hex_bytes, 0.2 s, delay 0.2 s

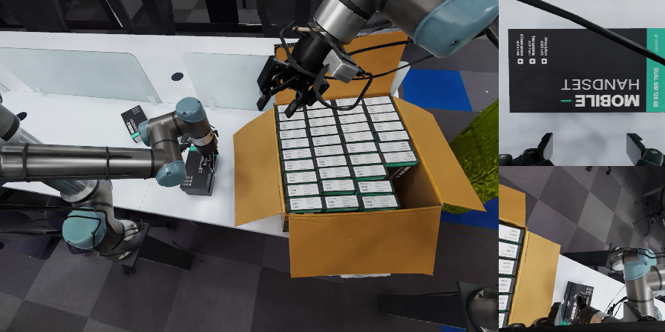R 18 375 347, -54 82 -18, -80 -57 -17, 71. L -215 772 454, 0 100 0, 8 0 100, 82. Camera 879, -8 87 49, 100 10 0

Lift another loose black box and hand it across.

7FB7FA8138008008002F68067FE8858008008002D0
